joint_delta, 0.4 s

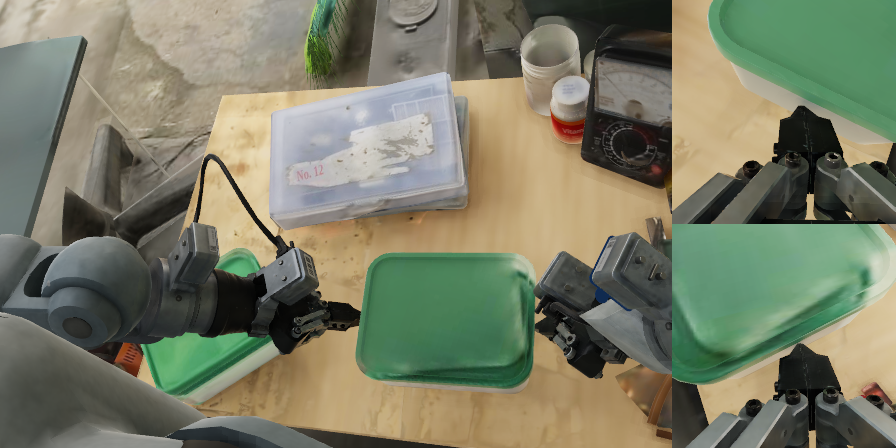R joints -117 20 50 111 27 -7 -45, 272 -285 97, 23 59 -77, 91 -40 -3, 0. L joints 19 -48 63 -121 -65 34 -22, 274 -98 97, 21 -64 -74, -89 -43 12, 0. Camera 12 -348 830, 43 35 -83, 16 -94 -31

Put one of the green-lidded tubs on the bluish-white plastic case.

R492508505515502504496500 L499494499491498500502500
